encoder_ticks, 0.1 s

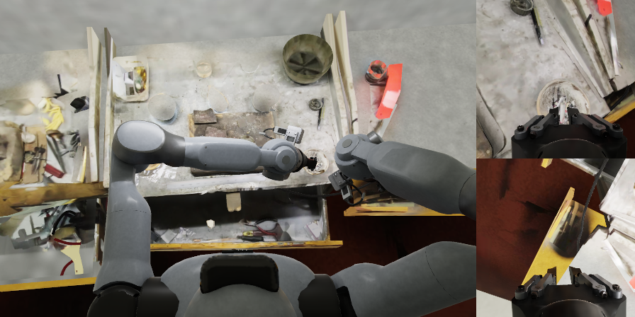R joints -84 -55 35 129 18 -28 -62, 319 -418 190, 7 -52 -85, 91 39 -16, 20. L joints 158 86 -103 -89 -143 11 -43, 429 -257 40, 23 -50 -84, -44 -82 37, 14. Camera 44 2 1150, 34 -1 -94, -3 -100 0
1095,1421,2448,3516,2253,1728,1343,20,3846,3022,878,1041,422,2171,1562,14

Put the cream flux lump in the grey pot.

1095,1421,2448,3516,2253,1728,1343,20,3840,3020,874,1036,416,2171,1559,15
